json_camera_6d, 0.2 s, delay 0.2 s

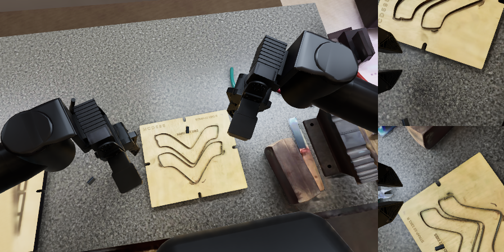R 140 -31 702, 0 31 95, -93 -35 11, 23. L -173 79 717, 1 31 95, -86 48 -15, 27. Camera 779, 0 -31 -95
{"right": {"position": [0.140, -0.031, 0.702], "rotation": [-0.366, 0.884, -0.292, -0.931, -0.348, 0.115], "gripper": 0.023}, "left": {"position": [-0.173, 0.079, 0.717], "rotation": [0.504, 0.820, -0.271, -0.864, 0.482, -0.147], "gripper": 0.027}}

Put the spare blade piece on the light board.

{"right": {"position": [0.026, -0.012, 0.726], "rotation": [-0.092, 0.944, -0.317, -0.996, -0.087, 0.029], "gripper": 0.023}, "left": {"position": [-0.269, 0.127, 0.703], "rotation": [0.734, 0.645, -0.212, -0.679, 0.698, -0.226], "gripper": 0.033}}
